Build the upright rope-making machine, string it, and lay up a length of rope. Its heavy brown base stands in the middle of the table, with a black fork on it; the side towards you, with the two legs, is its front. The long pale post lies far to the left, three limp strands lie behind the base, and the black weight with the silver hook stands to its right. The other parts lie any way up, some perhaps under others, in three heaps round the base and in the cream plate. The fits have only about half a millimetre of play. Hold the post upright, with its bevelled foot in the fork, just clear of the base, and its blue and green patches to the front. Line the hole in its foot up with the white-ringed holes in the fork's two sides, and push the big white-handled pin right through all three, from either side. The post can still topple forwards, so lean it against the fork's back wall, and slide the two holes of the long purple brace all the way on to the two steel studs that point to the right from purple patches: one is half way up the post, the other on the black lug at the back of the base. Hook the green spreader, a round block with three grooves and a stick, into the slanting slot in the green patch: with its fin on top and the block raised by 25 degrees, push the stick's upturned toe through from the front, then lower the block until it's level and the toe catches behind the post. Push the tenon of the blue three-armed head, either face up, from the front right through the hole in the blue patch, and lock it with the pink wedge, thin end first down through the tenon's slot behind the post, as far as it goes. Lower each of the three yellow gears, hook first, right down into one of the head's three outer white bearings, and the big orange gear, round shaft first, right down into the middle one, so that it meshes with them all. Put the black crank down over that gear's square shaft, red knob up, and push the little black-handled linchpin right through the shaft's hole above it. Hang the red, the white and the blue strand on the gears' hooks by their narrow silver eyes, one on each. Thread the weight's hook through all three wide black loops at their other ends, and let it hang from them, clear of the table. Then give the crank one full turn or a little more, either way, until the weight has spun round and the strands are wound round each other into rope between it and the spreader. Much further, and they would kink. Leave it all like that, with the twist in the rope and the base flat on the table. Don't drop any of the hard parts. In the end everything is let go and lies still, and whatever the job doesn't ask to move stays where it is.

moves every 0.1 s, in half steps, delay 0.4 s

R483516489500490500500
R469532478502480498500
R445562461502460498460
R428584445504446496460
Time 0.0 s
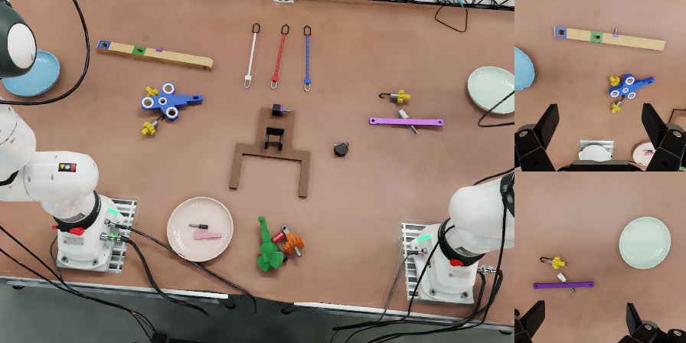C567 R664686449504600492599495485089e644623336 L394684474501600499600499494088e381621356

R423600431506434494460
R429608424507428490475
R437612422507424490491
R443614426507422490500
R449616429507422490500
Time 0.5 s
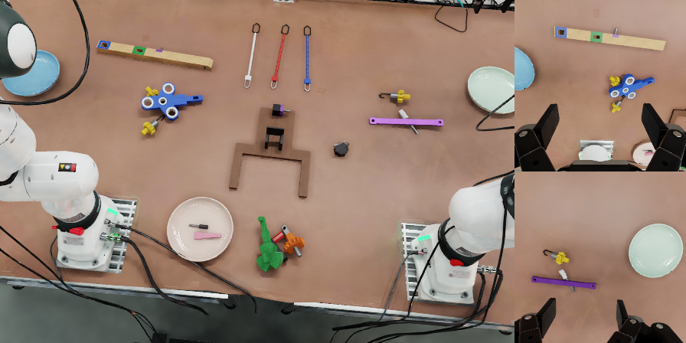C567 R654698446505600493600496508054e642621332 L394684474501600499600499494088e381621356

R452616435507422490500
R454616437507422490500
R454616439507422490500
R454614439509422489500
R452614439509422491500
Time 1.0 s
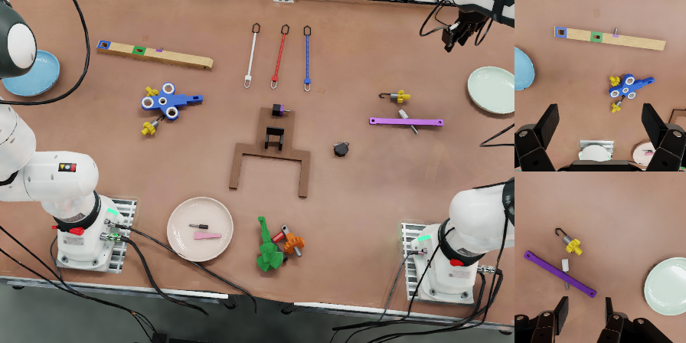C567 R642719437509600499587492549045e639619322 L394684474501600499600499494088e381621356

R452612437507424492500
R452610437507426492500
R450610439505430492500
R446612439506434494500
R450600447504444496500
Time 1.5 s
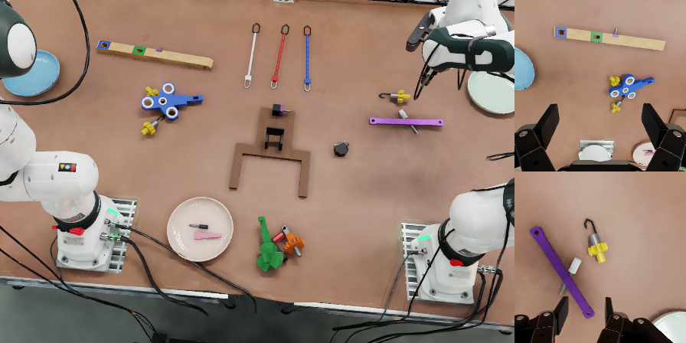C567 R632743428511599508554487583045e638618320 L394684474501600499600499494088e381621356

R455586453504454496500
R470552470502470498500
R481526485502484500500
R490506499502492500500
R494498502502494498500
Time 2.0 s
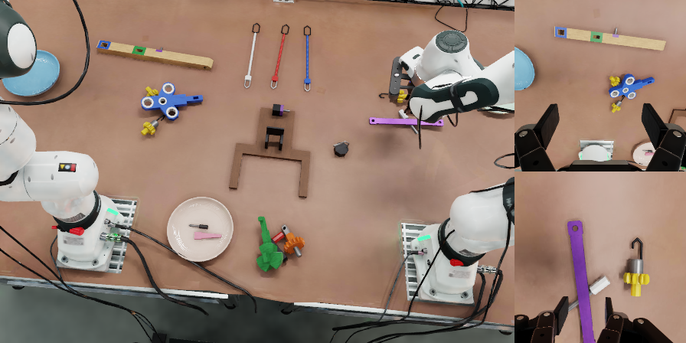C567 R622765415510598516513483598045e637619324 L394684474501600499600499494088e381621356

R496496502
R496496502
R498496502
R498496502
R500496502
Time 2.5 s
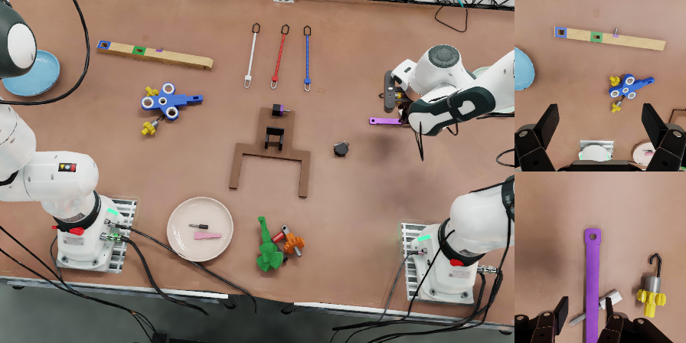C567 R620769413509598516507483598045e636620328 L394684474501600499600499494088e381621356

R500496502
R500496502
hold
hold
hold
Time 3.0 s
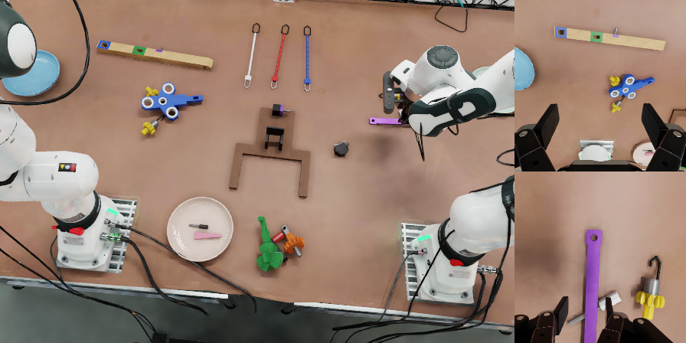C567 R620769413509598517505483598045e636620328 L394684474501600499600499494088e381621356

hold
R502504500
R504510502
R504516502
R504522504
R506528504
R506534506498502504500
R508536507
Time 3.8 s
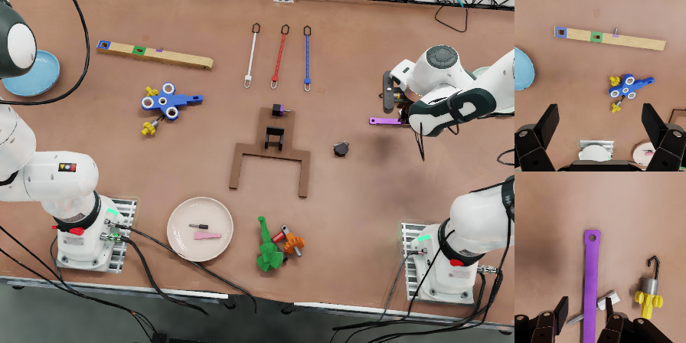C567 R620769414510598517505482598045e636620328 L394684474501600499600499494088e381621356

R508536507
R509536509
R509536509
R507536512
R507538512
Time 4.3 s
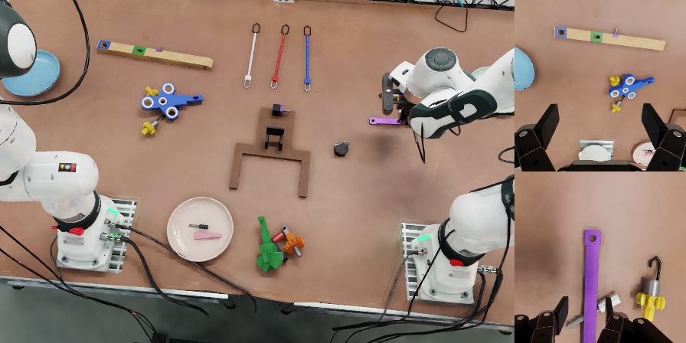C567 R620771414509598518505482598045e636621330 L394684474501600499600499494088e381621356

R507538512
R507538512
R507538512
R507536510
R505536510
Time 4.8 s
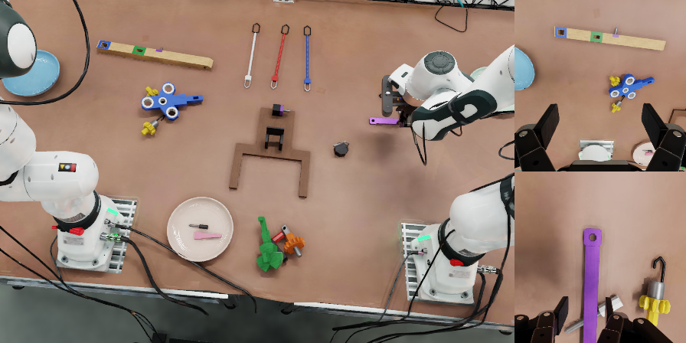C567 R621774414509598518505482598045e637622334 L394684474501600499600499494088e381621356

R505536510
R503536510
R503538510
R503538508
R503536508
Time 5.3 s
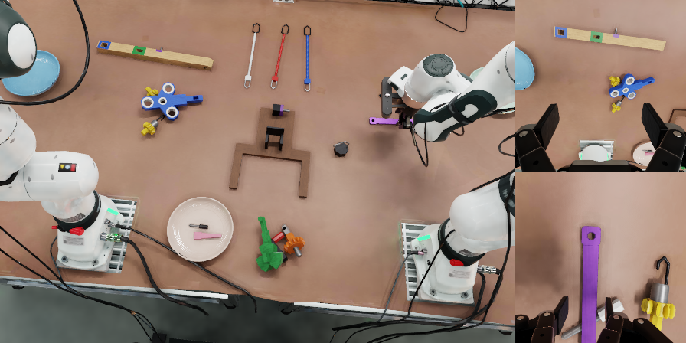C567 R622778415509598518506482598045e637624339 L394684474501600499600499494088e381621356

R503536508
R503536510
R503532510
R503532508
R502530506
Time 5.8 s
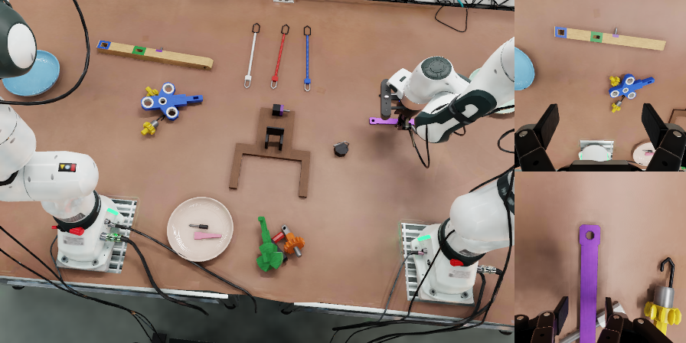C567 R622781416509598518506482598045e637625342 L394684474501600499600499494088e381621356

R502528504
R502528504
R502524504
R502522504
R502520504
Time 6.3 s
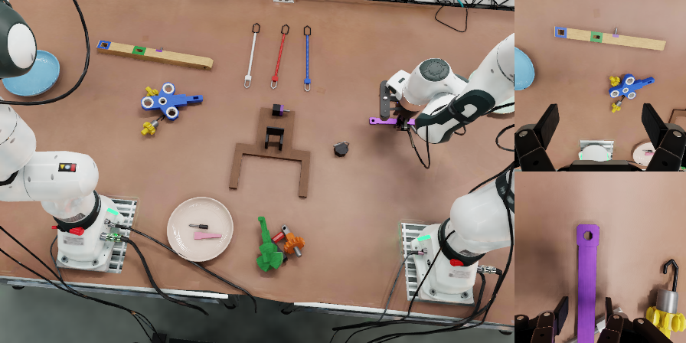C567 R622784416509598517506482598045e636627345 L394684474501600499600499494088e381621356

R502518504
R502516502
R502516502
R502516502
R502512502
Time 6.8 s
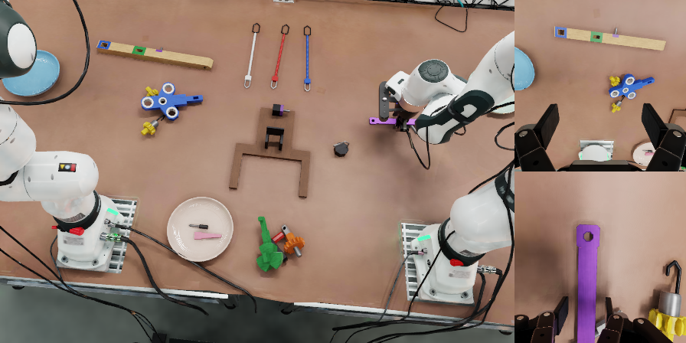C567 R622785417509598517506482598045e636628347 L394684474501600499600499494088e381621356

R500508502
hold
R500504498
R500504498498500500460
R500504498498500500460
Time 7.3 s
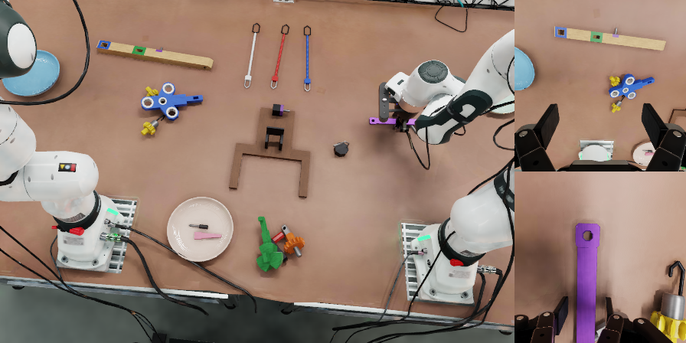C567 R622787417509598517506482598045e636628348 L394684474501600499600499494088e381621356

R500504498498500500460
R500504496498500500475
R500504496498500500480
R500504496498500500480
R500504496498500500480
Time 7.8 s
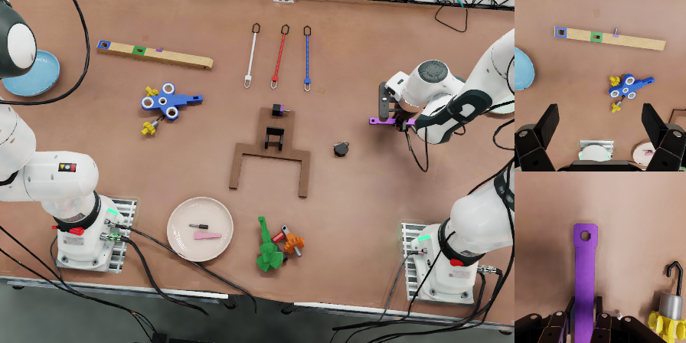C567 R622787417509598517506482598021e636628348 L394684474501600499600499494088e381621356

R500504496
R500504496
R500504496
R500504496
R500490496
R500476496
R500456496
R502436496
R504422496
R510410493
R513422487
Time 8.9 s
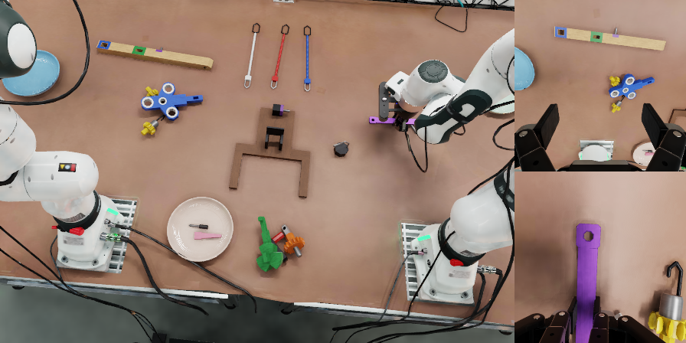C567 R622787417508598517506483598021e636628348 L394684474501600499600499494088e381621356

R515440479
R514458475
R512470475
R511474477
R509474483
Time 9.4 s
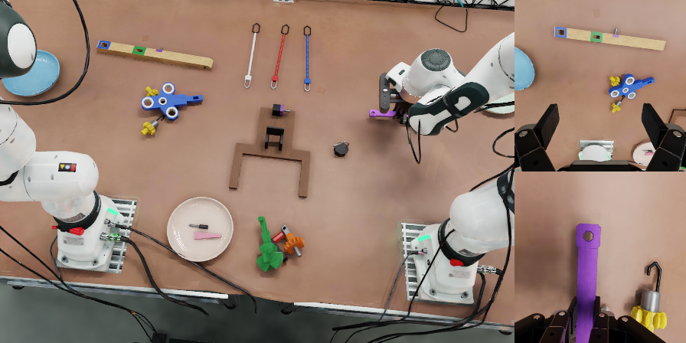C567 R621779420508598517506482598021e637625342 L394684474501600499600499494088e381621356

R508474493
R504478500
R502486504
R498496504
R498504504
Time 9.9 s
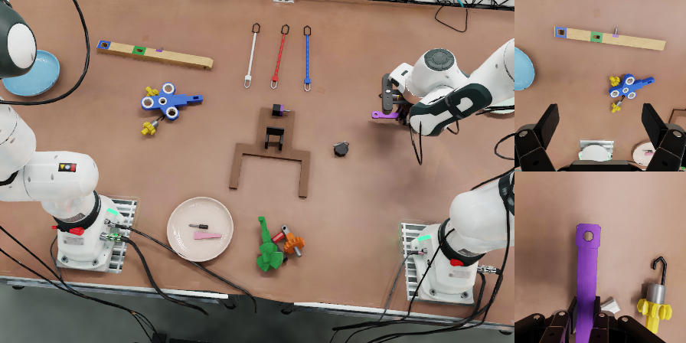C567 R622777417508598515506484599021e637623338 L394684474501600499600499494088e381621356

R496506504
R496508504
R496508504
R496508504
R496508504
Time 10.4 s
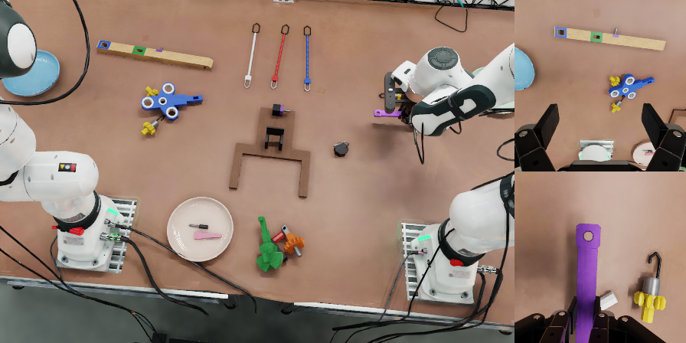C567 R623774416509598517506483598021e637622335 L394684474501600499600499494088e381621356

R496506504
R496506504
R496504506
R496502506
R496500506
R498500504
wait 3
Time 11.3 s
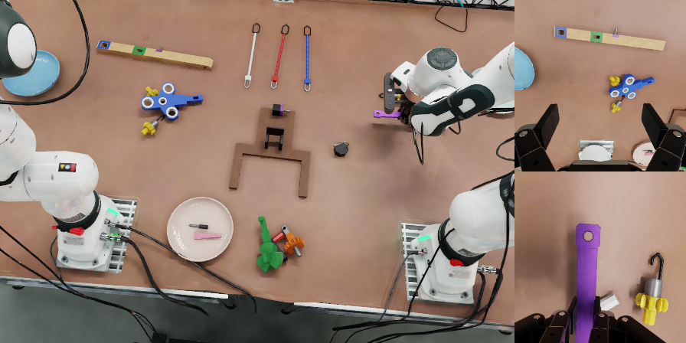C567 R623775417509598516506483598021e637622336 L394684474501600499600499494088e381621356

hold
R472502498498500502490
R448504495494500504490
R423506493488500507490
R413508492484498507490
R415508491482498507490
R421508493482498507490
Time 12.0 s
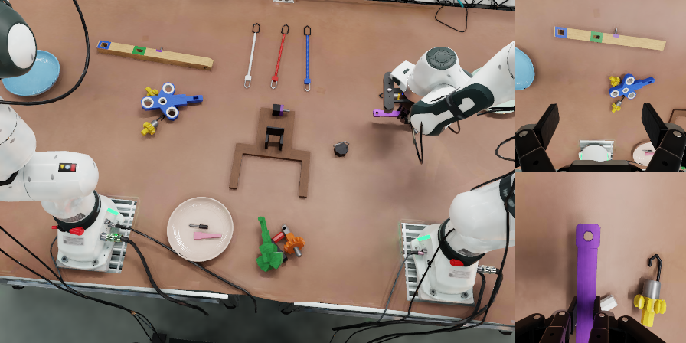C567 R620775417508598516506484598021e636623337 L394684474501600499600499494088e381621356

R424510495482498505490
R426510495482496505490
R417512493484496505490
R411512494488498503490
R419512493490498503490
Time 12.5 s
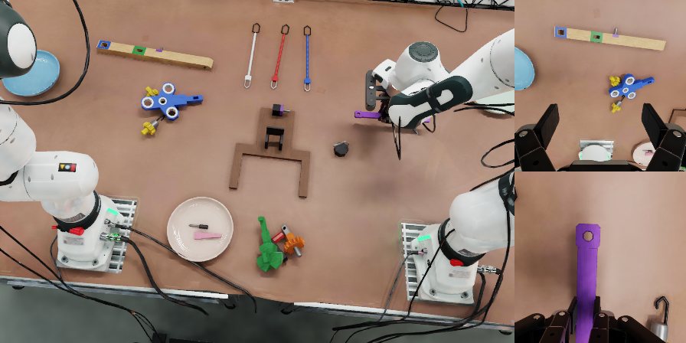C567 R605776415502600509507491599021e633624339 L394684474501600499600499494088e381621356

R417510491492500501490
R419510491494502500490
R429508493496504498490
R452520495
R476530498
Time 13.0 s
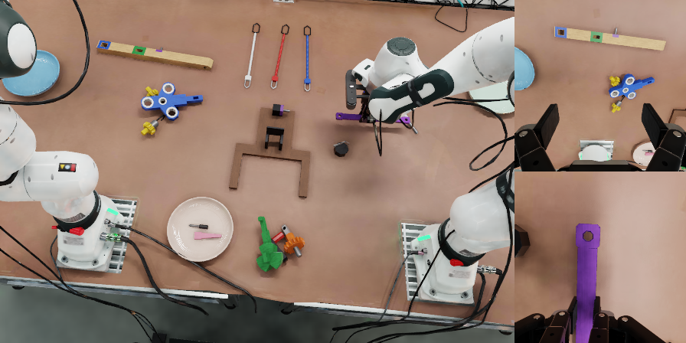C567 R587778414498600502504498600021e630627344 L394684474501600499600499494088e381621356

R496534502
R508536507
R511532511
R511528511
R509524509
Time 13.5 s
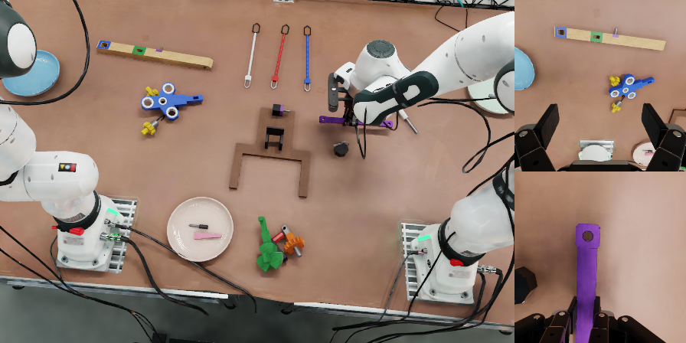C567 R577780412497600500506500600021e626630348 L394684474501600499600499494088e381621356

R509518509
R509516509
R509516509
R509516509
R509512509
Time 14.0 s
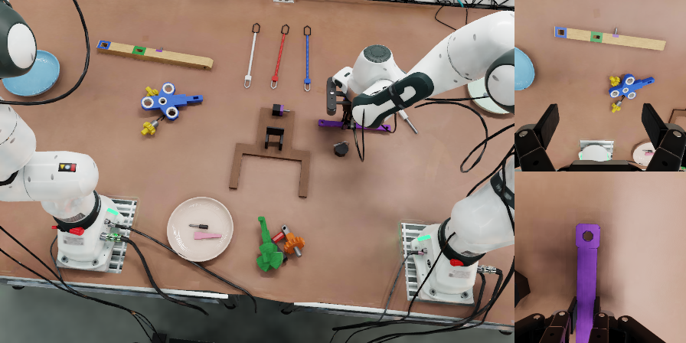C567 R577786412497600499506501600021e625632352 L394684474501600499600499494088e381621356

R508510507
R508510507
R508510507
R508510507
R508510507
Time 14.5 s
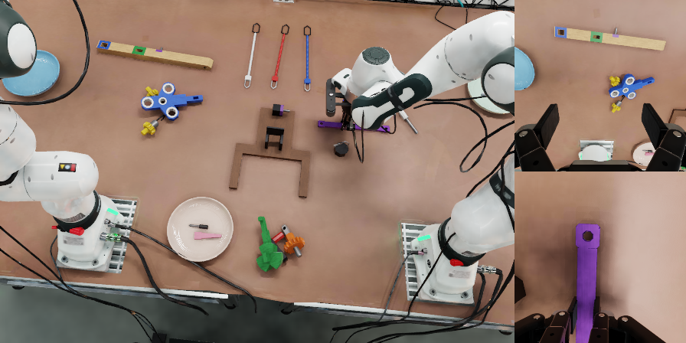C567 R577788412498600499506501600021e625633354 L394684474501600499600499494088e381621356

R508510505
R508510505
R508508503
R508508501
R506508502
R506508500
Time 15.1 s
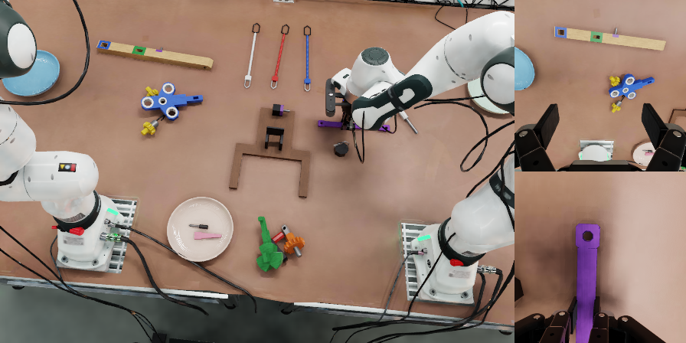C567 R577788413498600500506500600021e624633354 L394684474501600499600499494088e381621356

R506508500
R502504500 L494524504500488500500
R500500498 L489550511500476500500
R500500498500500500515 L487590519500456500472
R500500498498500500515 L486622525500442500472
R500480498498500500515 L490642527500432500474
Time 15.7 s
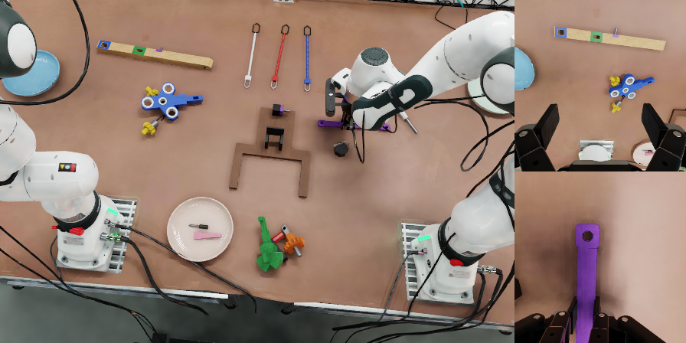C567 R577788413499600501506499600021e624634354 L394684474501600499600499494088e381621356

R500458498500500500506 L494650526500428502492
R506428498498502500500 L500648524500426502500
R514400495498504498500 L504644524502426502500
R544404497493518492500 L508642524502426504500
R572418501493530486500 L510640523502426504500
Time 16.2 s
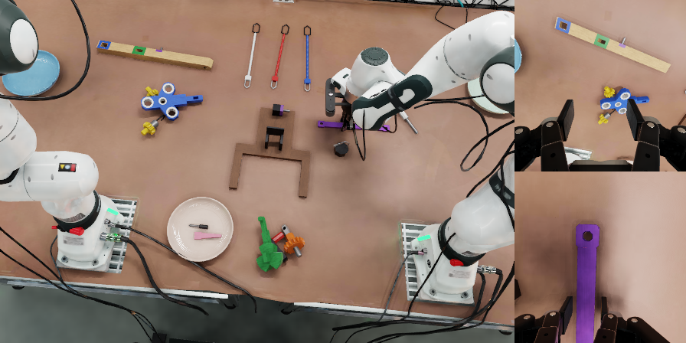C567 R577788414499600501506499600035e625633353 L392702478501600498597499523061e381623359

R588440504491540483507 L509640521500428504500
R591458508489546481507 L510642523500428504500
R585466515489548481506 L510642523500430504500
R579468519489548481500 L512642523500432506500
R574468521489548481500 L513642521502434506500
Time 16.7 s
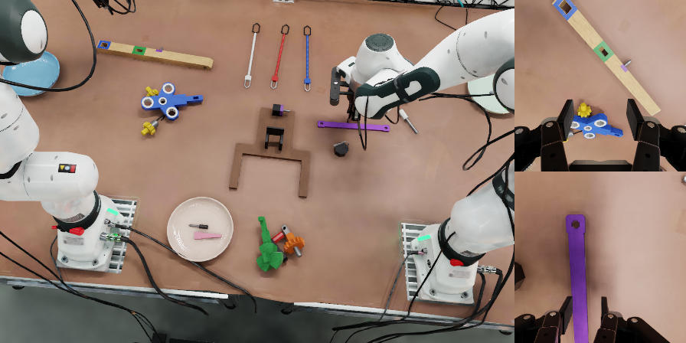C567 R584777417504600499518500598036e627629348 L394733482503600499573499568061e381628370

R570470524489548479500 L515640521502436506500
R568474526489548479500 L513620517502446504500
R564478528489548479500 L511602515502456504500
R564478528489546479500 L505560514502472502500
R564478528489546479500 L503524514502484502500
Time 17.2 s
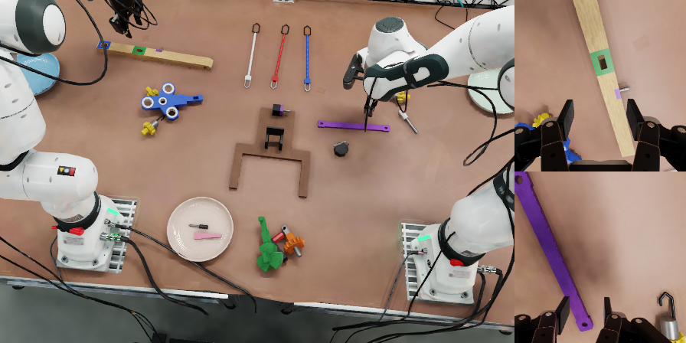C567 R599774421514599491544501590042e629629348 L397757485502600499541500591061e383635380

R562478526489546479500 L501500514502492502500
R562478526487546479500 L501488514502494502500
R562478522487546479500 L501490510
R559478518487544481500 L500492506
R537482510491530487500 L500496504
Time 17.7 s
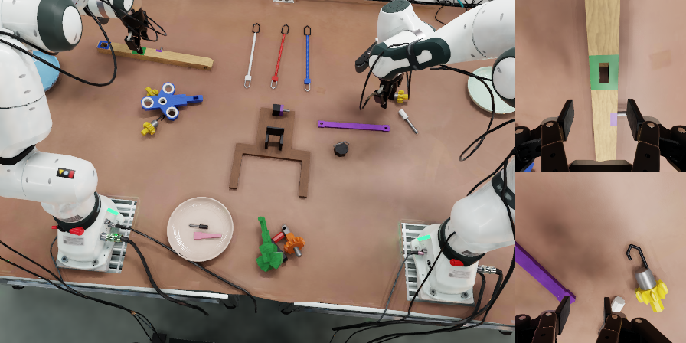C567 R613771427523595480570498571042e630632353 L399774486501600499521501598061e386642387

R514484503494518494500 L500496500
R496484494494508498500 L500498498
R487482489494504502500
R487480487
R487480487
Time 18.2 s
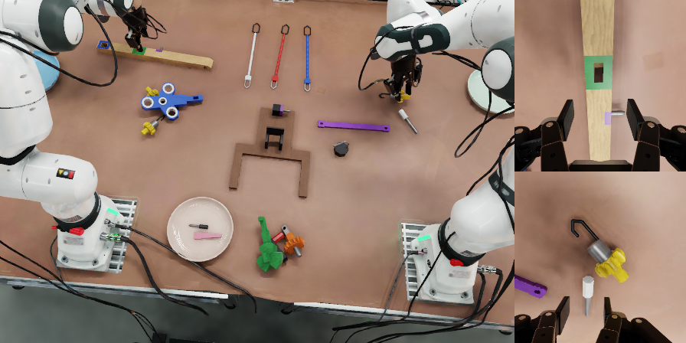C567 R626770432529590468586491550042e630637360 L399773488500600500519500598061e387642387

R485482489
R485484489
R487488491
R493492492
R498494494
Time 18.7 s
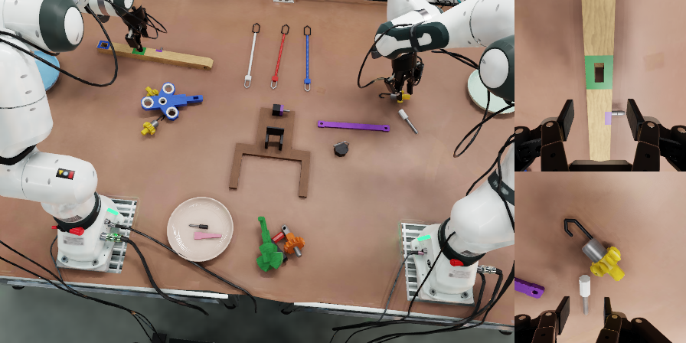C567 R626770432529590467586490550042e630638361 L399773487500600500519500598061e387642387

R502498496
R502500494
R502502494
R500502494
R500502496
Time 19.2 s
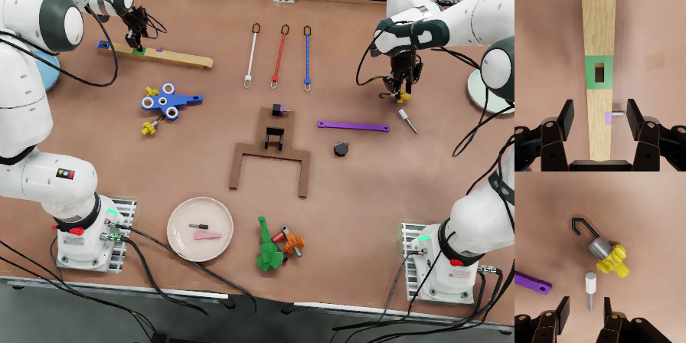C567 R625768431527590466587492548042e630637360 L399773487500600500519500598061e387642387

hold
hold
hold
hold
hold
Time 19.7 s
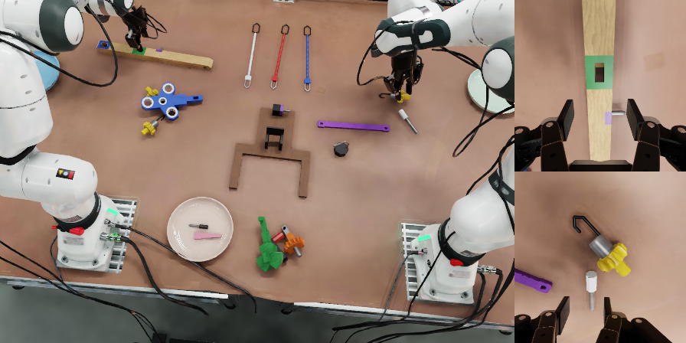C567 R625768430527590465587493549042e631637360 L399773487500600500519500598061e387642387

hold
R509524491498500504500 L500520500
R521544481497500508500 L500540498502500498500
R528562470495500508500 L500562498
R532570470495502508500 L500576500
R523558478494502504500 L500568504
R515554485 L502556506
R509550491 L503542508
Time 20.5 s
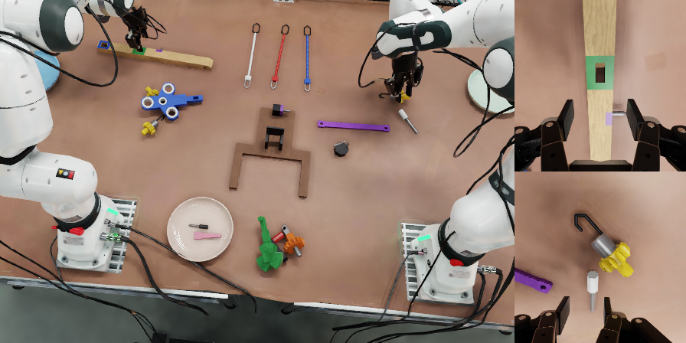C567 R626770429525590465587495549042e631637360 L399774487500600500519501598061e387643388

R508546493 L503530510
R508540495 L503524510
R512536495 L503526512
R514530497 L503530512
R514528495 L503532512
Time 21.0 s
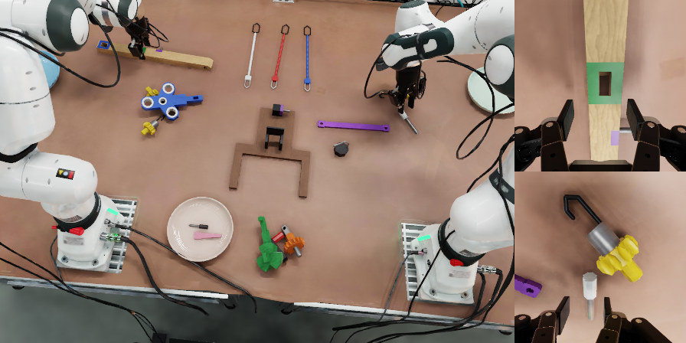C567 R629780423522590462587499549042e633638362 L398783486500600499519501598061e387647391

R512524499 L503530512
R512524501 L503524512
R510524505 L503520512
R510524505 L503516514
R508526507 L503514514
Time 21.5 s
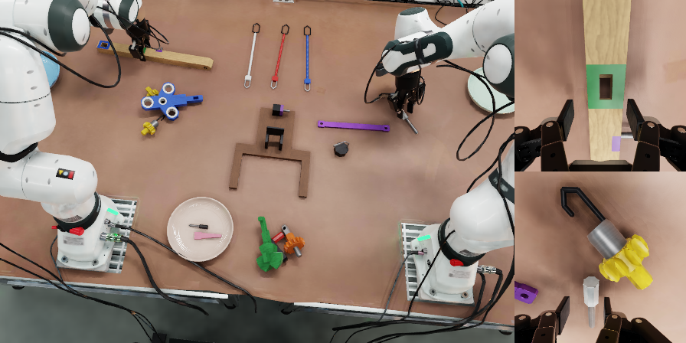C567 R630783421522590462587500549042e633639362 L398785486500600499519501598061e387647392

R508524507 L503514514
R508520507 L503514510
R510516507 L503512508
R511514509 L502508504
R511514509
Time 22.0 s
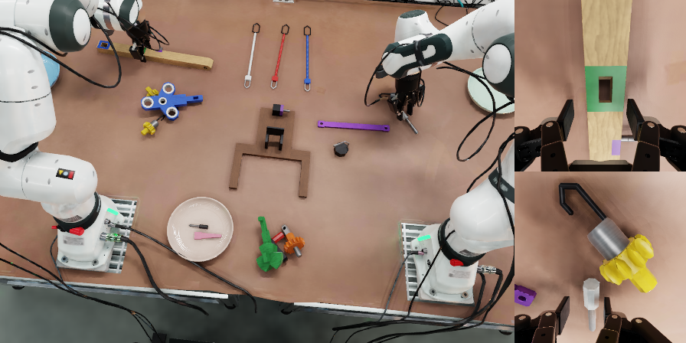C567 R630785421521590462587500549042e634639363 L399786486500600500519500598061e387648393

R509514509
R509514509 L502494500
R507510510 L502496498
R505506510 L502496496
R503502510 L502496496
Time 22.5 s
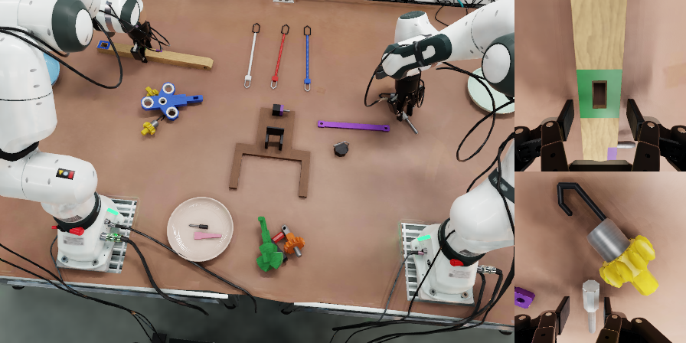C567 R630785421521590462587500549042e634640363 L399788487500600501519499598061e387650394

R502498506 L500498496
R502496502 L500498496
L500498496
R502498498 L500498496
R502498496 L500498496
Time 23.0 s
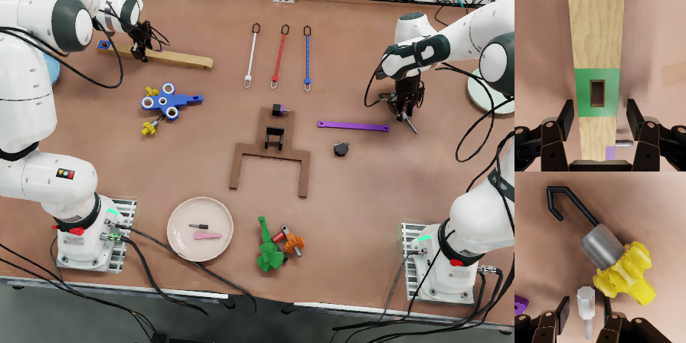C567 R631787422521590462588500548042e633641365 L399788488501600501519499598061e387650394

R502498496 L500498496
R502498496 L500498496
R502498496 L500498496
R500498496 L500498496
L500498496
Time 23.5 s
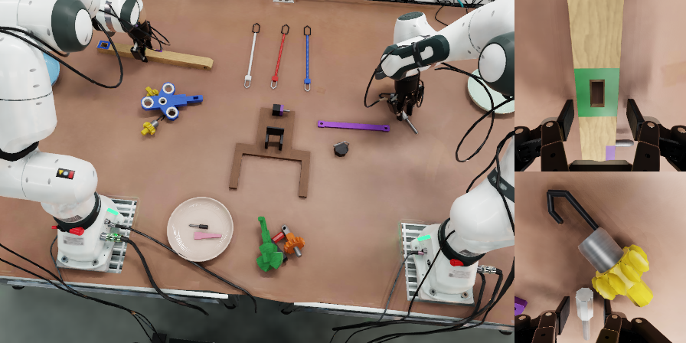C567 R631787422522590462587499549042e633641365 L399788488501600501519499598061e387650394

L500498496
L500498496
L500498496
L500498496
L500496496
R500498500500500500460 L500496496500500500460
R500498500500500500460 L500496496500500500460
R500498500500500500461 L500498498500500500460
R502500500502500502479 L500498498500500500460
